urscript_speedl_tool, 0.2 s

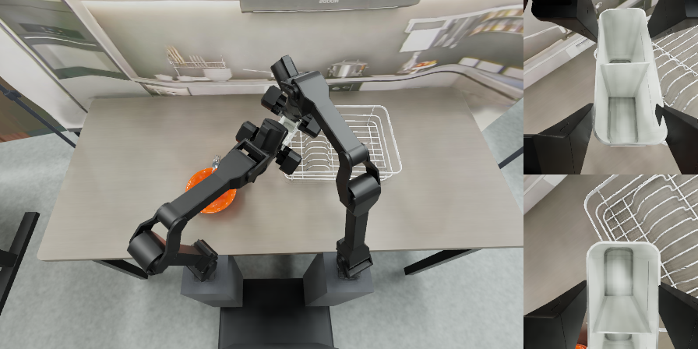R 72 673 564, -4 91 42, 83 26 -50, 50. L 22 681 487, 26 59 76, 83 27 -49, 49. Camera 909, -2 88 48, 100 2 0

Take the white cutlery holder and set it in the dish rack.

speedl(in_tool([0.000, 0.000, 0.000, 0.00, 0.00, 0.00]), a=5) # right
rq_move(123) # right
speedl(in_tool([0.000, 0.000, 0.000, 0.00, 0.00, 0.00]), a=5) # left
rq_move(121) # left
